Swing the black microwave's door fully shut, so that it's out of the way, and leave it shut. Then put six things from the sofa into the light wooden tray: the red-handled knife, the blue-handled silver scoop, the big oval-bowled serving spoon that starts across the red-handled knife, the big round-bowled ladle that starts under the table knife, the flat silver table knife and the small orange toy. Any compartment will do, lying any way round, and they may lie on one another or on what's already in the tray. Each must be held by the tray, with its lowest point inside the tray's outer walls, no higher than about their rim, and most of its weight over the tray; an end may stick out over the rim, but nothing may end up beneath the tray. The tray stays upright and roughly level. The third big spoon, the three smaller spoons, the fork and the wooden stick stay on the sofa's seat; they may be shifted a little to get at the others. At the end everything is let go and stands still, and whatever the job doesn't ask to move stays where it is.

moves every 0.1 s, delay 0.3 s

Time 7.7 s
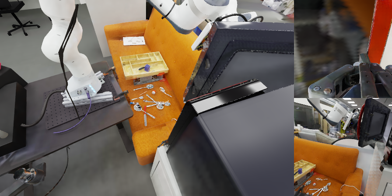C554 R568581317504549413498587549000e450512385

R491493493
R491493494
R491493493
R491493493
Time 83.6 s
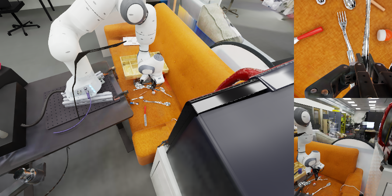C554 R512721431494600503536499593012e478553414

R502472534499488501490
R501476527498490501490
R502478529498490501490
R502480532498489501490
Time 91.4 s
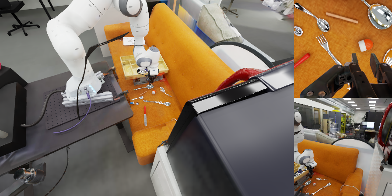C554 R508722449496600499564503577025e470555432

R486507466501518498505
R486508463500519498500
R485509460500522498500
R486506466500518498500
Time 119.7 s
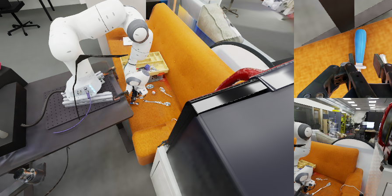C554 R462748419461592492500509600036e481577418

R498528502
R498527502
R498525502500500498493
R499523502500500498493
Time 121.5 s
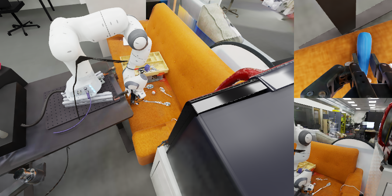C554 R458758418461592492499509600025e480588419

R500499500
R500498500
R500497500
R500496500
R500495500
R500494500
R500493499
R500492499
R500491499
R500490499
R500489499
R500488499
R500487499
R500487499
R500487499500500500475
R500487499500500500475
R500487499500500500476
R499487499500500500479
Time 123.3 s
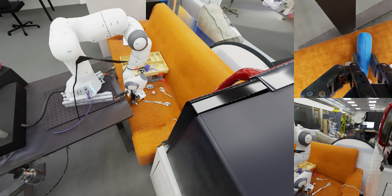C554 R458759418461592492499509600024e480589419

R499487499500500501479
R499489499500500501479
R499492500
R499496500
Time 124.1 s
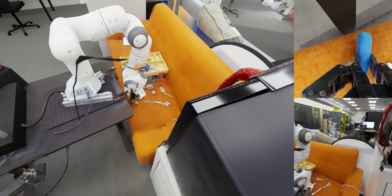C554 R458756418462592491499509600021e481585419

R507486502
R511476503
R518462505
R523451506
R527444506
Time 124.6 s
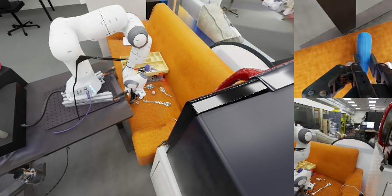C554 R459754418462592492499509600021e481583419

R528442505
R522452502
R517463500
R509479497
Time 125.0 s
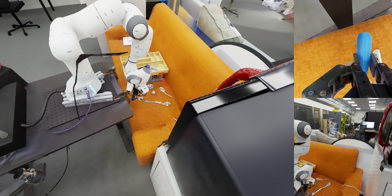C554 R465745421462592492499508600021e481573419

R504492496
R501500495
R501503495
R503503496
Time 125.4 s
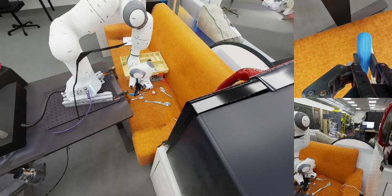C554 R471731423462592493499507600021e479559418

R505503497
R505503498
R504503499
R503503501
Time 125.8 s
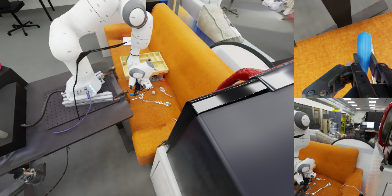C554 R470730422461592493499508600021e478559418

R503503502
R502503502
R502503501
R501503500
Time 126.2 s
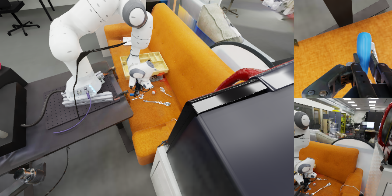C554 R471730421461592492500508600021e478559418

R500503499
R499503499
R499503499
R499503500
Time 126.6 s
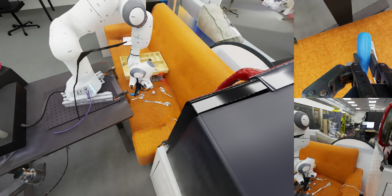C554 R471730422462592492499509600021e478559419

R500502500
hold
hold
hold
hold
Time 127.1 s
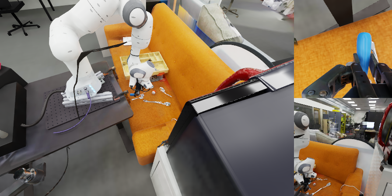C554 R471731422461592491499509600021e478559419

hold
R500493505501499500490
R500487510501498500490
R500470524501496499490
R500452536502494499490
R499437548502492499490
R496426552502492500490
R493438536501494500490
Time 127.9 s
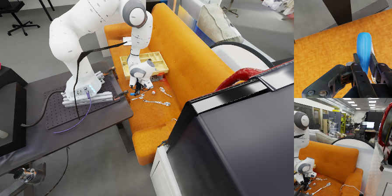C554 R472730424462592492498508600021e477558420

R491451531501495500490
R491465529501495500490
R491474533501495500490
R493481539501495500490
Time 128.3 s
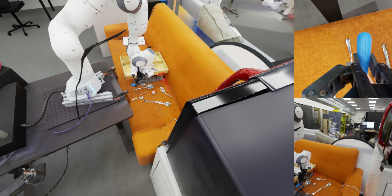C554 R474716440463593491491506599021e470546425

R495485545501495500490
R498488548501494499490
R499490538500495499490
R500493538500495500490
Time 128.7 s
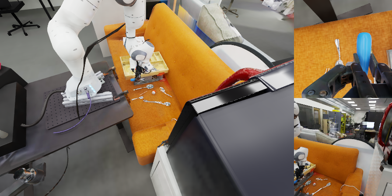C554 R472710450464593491486504599021e465541428

R500495539500495500490
R501497544501495500490
R501500536501496500490
R501502537500496500490
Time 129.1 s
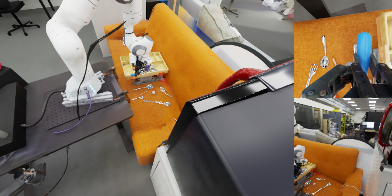C554 R472708463465593491482503598021e462541433

R501503539500495500490
R501503545500495499490
R501503538500495499490
R501504540500495499490
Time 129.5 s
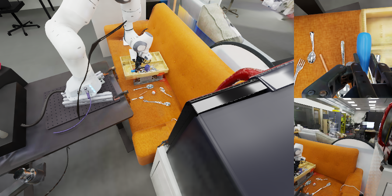C554 R472707475466594491478501598021e460543437

R501504541500495500490
R503504546501495500490
R503504536500496500490
R503510537500496499490
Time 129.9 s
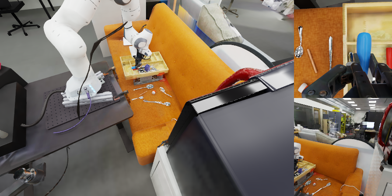C554 R472707487467594491474500597021e458546441

R503515538500497499490
R503516534
R503523529
R503526522
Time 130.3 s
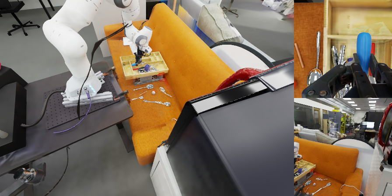C554 R472708498467594491470499596021e456551445

R504526516
R504524510
R504521506
R504517504
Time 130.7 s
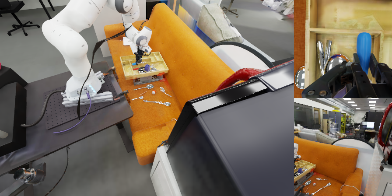C554 R472714506467594491470499595021e456558449

R504513504
R504511504
R504508504
R504508503
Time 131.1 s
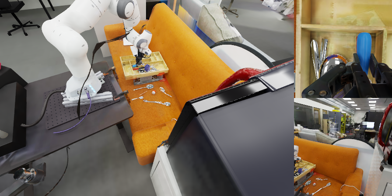C554 R472720507467594491470499595021e456565450

R504508503
R504509502
R504507503
R504505503
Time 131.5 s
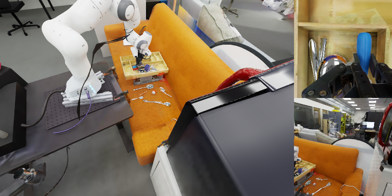C554 R472723507467594491470499595021e457567450

R505503503499498498514
R505501503499498498508
R504501503499498499508
R503501502
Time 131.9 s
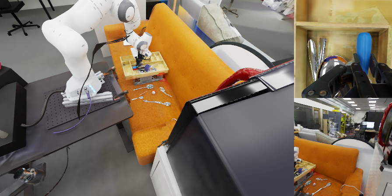C554 R472725507466594491470499595021e457569451

hold
hold
hold
hold
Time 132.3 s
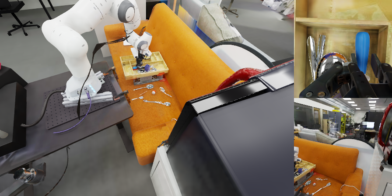C554 R473725508468594490468500595028e457570451

hold
hold
hold
hold
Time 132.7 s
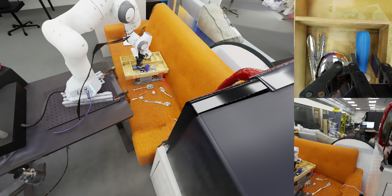C554 R473725508468594489468500595028e457570451

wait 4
R500494500
R500489500
R502476497501499499500
R504463494501498499500
R512456481502492497500
R518452466503487497500
R522460455505484496505
R524470450506483496505
R523480450507483496500
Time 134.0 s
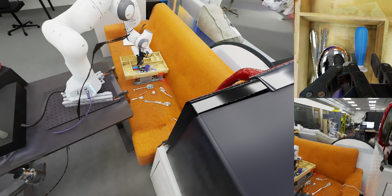C554 R476719508470595489465500594028e457566450

R522487451507483497500
R522490453507483496500
R522490455507483496500
R523492456507482496508
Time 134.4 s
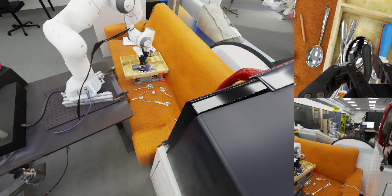C554 R485713496477596488450499587033e459556445

R522493457507482496508
R521494460507482496507
R519502462508482496500
R518509464508482495500
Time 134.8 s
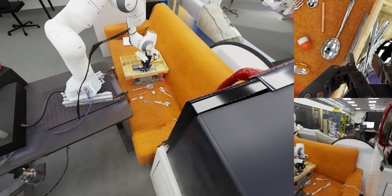C554 R494714483483598488436498577037e463553439

R516514467507483495500
R515521469507483496508
R514528472507483496508
R515533473508483496508
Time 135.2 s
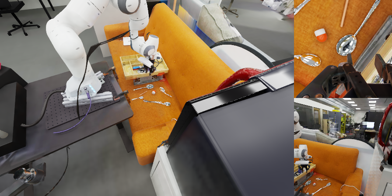C554 R501716474488599490425498567041e467553435

R516537474508484496500
R518539476508484496500
R519539479507485496500
R515528488506489497500
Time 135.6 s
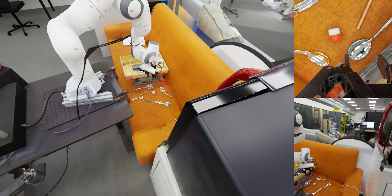C554 R507723463495600493414499552049e471558431

R513526492505493497500
R511524496505495498500
R510522497505495498500
R509521496504496498500
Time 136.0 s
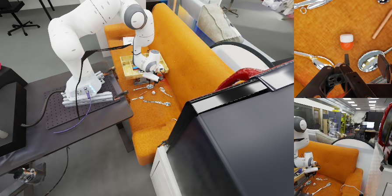C554 R511734455498600496409499541049e476568427

R508519496504497498500
R507516497504497498500
R506513499504497499500
R506511499504498499500
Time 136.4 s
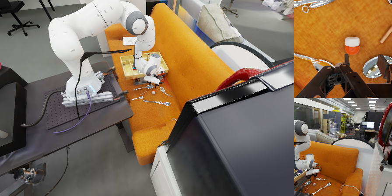C554 R513740453499600497408500538049e478574426

R505510499504498499500
R504510499504498499500
R504510500504498499500
R503508501504498499500
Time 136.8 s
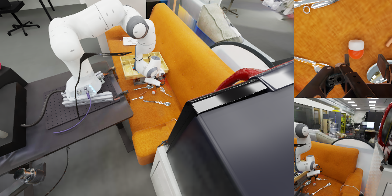C554 R515744452499600497407500537049e478578425

R503505501504499499500
R502503502504499499500
R501501502504499499500
R501501502504499499500
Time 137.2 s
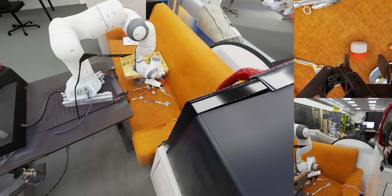C554 R515746451499600497407500537049e478580424

R501500502504499499500
R500501501504499500500
hold
R497500501
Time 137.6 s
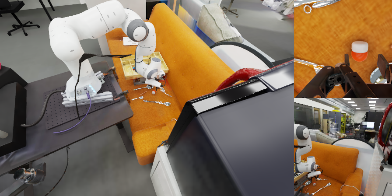C554 R516746451500600498407501537049e479581424

R497499502
R498498502
R498498502
R498498500
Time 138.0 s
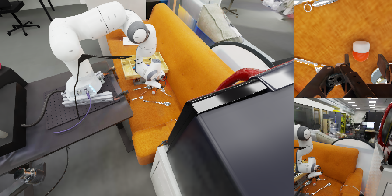C554 R516747451500600501407500536049e480582422

R499498499
R499498498
R499498498
R499498498
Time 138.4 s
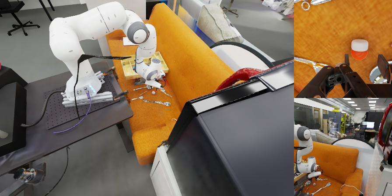C554 R516747452500600502407499536049e480582422

R499498498
R500498498
R500498499
R500498499
R500498499
R500498499
R501498499
R501498499
R501498499
R500498499
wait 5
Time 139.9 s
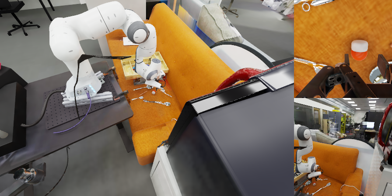C554 R516747451500600501407499536049e480581422

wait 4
R501503500
R501506501
R501508501
R502511502
R502519502
R502528502
R502535502
R503541502
R504538502
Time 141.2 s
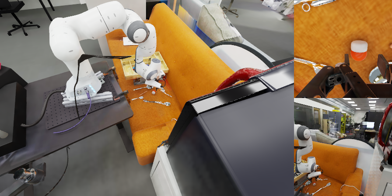C554 R515747451500600501407499536049e480582422

R504534502
R505526503
R506520503
R506515504500500499495
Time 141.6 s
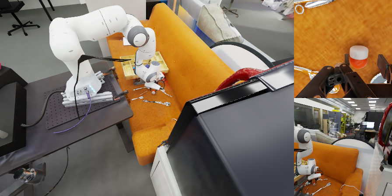C554 R514753451499600501407499536049e479587422

R505513503500500499495
R504513503500500499460
R504513503500500499460
R504512503500500500460
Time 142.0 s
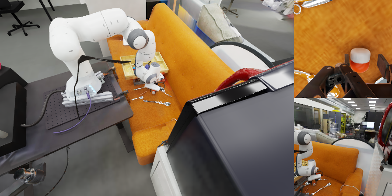C554 R515756451499600501407499536047e479590422

R504510503500501500468
R503510502500501500468
R502510502500501500468
R501510501
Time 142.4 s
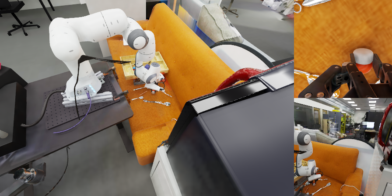C554 R515756451500600500406500535032e479591422

R501510501
R501510501
R501510501
R501507501
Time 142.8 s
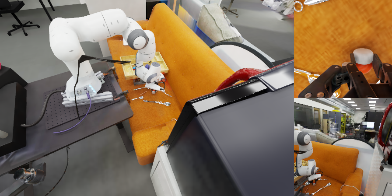C554 R516756451500600500406500535032e479591422

R501504501
R500494501
R500484501
R500468499
R499452498
R497438496
R494430494
R492436493
R490446492
